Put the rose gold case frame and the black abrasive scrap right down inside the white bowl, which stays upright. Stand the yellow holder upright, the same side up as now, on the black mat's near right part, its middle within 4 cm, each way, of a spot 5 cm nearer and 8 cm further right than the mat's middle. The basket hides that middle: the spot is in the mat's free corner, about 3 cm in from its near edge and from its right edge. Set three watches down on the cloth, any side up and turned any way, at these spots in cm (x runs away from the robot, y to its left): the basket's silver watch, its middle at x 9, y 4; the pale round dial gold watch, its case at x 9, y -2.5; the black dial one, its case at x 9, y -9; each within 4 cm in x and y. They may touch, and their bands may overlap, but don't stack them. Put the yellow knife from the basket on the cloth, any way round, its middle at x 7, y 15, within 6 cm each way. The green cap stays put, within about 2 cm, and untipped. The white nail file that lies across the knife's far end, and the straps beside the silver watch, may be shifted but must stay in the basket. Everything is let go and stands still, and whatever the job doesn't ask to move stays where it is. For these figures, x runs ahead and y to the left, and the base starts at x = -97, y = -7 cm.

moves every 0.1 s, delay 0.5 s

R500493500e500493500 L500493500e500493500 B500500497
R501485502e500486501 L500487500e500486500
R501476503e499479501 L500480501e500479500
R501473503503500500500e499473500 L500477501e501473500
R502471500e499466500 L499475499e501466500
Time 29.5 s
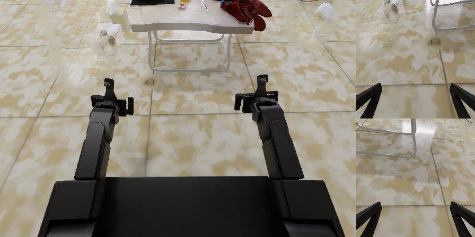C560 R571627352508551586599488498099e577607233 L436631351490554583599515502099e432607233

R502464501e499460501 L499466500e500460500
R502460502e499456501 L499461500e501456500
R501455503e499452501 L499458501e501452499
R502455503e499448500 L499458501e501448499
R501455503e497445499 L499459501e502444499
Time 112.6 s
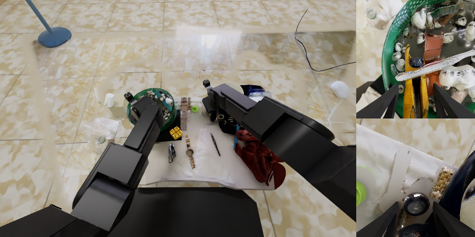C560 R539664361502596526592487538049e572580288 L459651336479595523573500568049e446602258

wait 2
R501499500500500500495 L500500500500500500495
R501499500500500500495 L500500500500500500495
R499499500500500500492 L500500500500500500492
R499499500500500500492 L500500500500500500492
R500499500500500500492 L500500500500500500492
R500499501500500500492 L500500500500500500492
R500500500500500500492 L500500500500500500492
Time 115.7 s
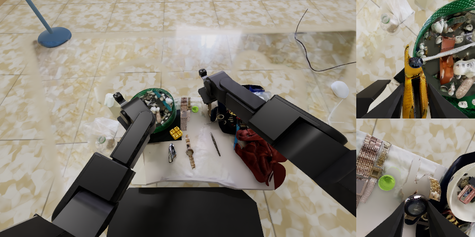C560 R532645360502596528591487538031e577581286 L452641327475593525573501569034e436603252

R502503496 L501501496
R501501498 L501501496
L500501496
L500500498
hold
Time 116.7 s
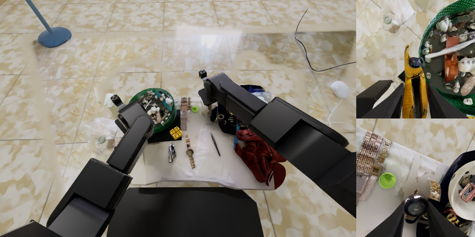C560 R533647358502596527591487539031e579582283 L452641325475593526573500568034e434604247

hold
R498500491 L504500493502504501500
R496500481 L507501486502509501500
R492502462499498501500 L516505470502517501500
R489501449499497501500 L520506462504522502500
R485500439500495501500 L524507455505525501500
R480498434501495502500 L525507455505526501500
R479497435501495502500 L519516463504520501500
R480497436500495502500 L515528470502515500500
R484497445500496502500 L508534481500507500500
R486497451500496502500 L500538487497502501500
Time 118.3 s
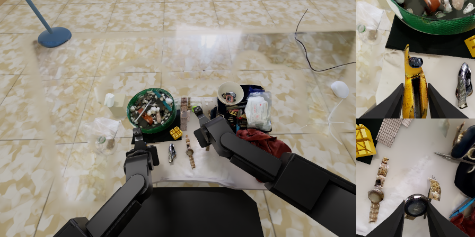C560 R525648310502596527589487543031e589595257 L465655299491587549598500519034e424604219

R501528496496500499500 L501506498
R498522495496500500500 L503503499
R499517497497501500500 L503503499
R498511497 L503503499
R497508496 L503503499
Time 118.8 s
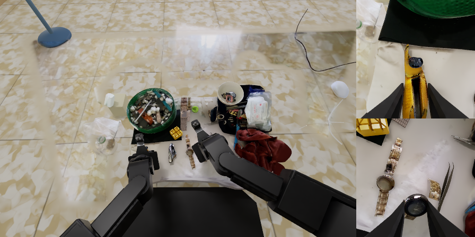C560 R524655305500595530589486544031e589597251 L464662299489587548598501519034e426605218

R497506496 L503502499
R496505497 L502501499
R497505497
R497505497
R498504498
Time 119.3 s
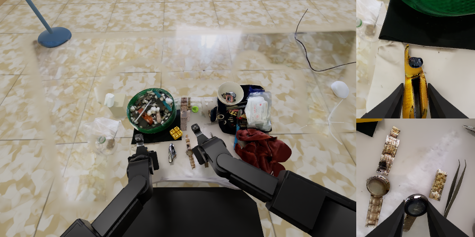C560 R524660304500596529588486545031e588598250 L464662299490587548598501520034e426605218

R499502499
hold
hold
R500500500500500500515 L500499500500500500517
R500500500500500500515 L500499500500500500517
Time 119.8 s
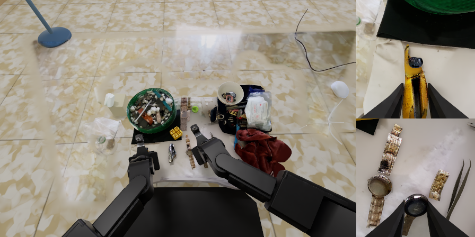C560 R524662303500596527588487545031e587598250 L465663299490587547598500520034e427605218

R500500500500500500510 L500499500500500500511
hold
hold
hold
hold
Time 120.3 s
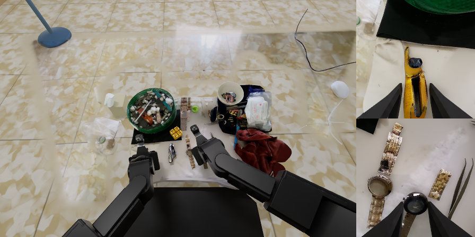C560 R524662303500596527589487545044e587598250 L465663299490587547598500520049e427605217

hold
R500490499 L500491501
R500480499 L500483500
R501461499506504504500 L499465501
R501445499511507508500 L499454499
R503450492512509511500 L495453495504502500500
R503458491514510512500 L492457491504502501500
R503468491511509510500 L493467488
R504473492509507508500 L495472491
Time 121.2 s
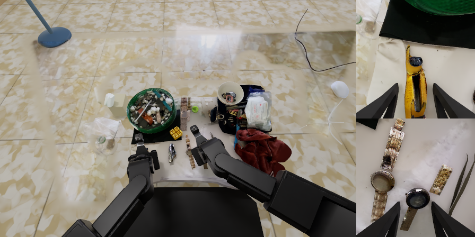C560 R523657302500596527590488542044e588599248 L465658298489589545597500522049e426604217

R505477499508506505500 L495479494
R505482499506504504500 L496485495e494496493
R504488501504502502500 L497492497e497497494
R505491501 L497496499
R504492503 L496497502
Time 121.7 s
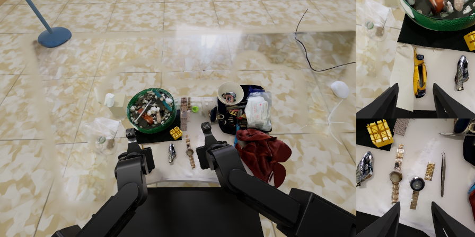C560 R524641297491590543597498525044e592599238 L462640294489588547598500522049e421603215

R504492504 L497497502
R504492504 L497497501
R504492504 L497497501
R504494503 L498498501
R502496502 L497499501
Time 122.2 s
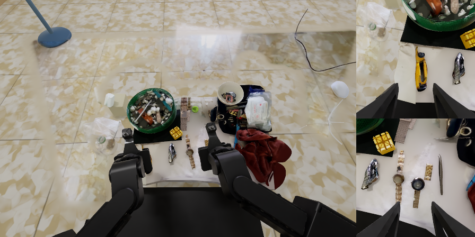C560 R524639296489588546598501522044e592600235 L462637292490588547598500521049e420602213

R501497501 L498499500
R500498501
hold
hold
hold
hold
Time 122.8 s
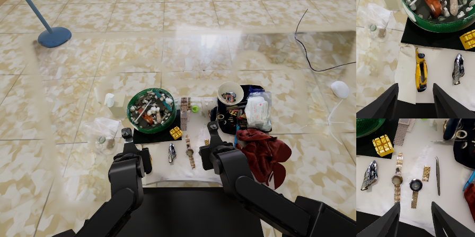C560 R525637297489587548598500521044e593599235 L462637292490587548598500521049e419602213

hold
hold
hold
hold
hold
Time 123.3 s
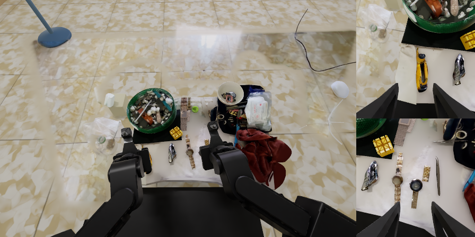C560 R525637297489587548598500521044e593599235 L462637292490587548598500521049e419602213

hold
hold
hold
hold
hold
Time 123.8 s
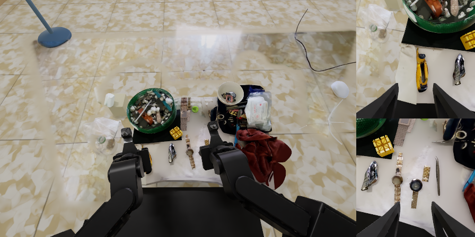C560 R525637297489587548598500521044e593599235 L461637292490587548598500520049e419602213

done
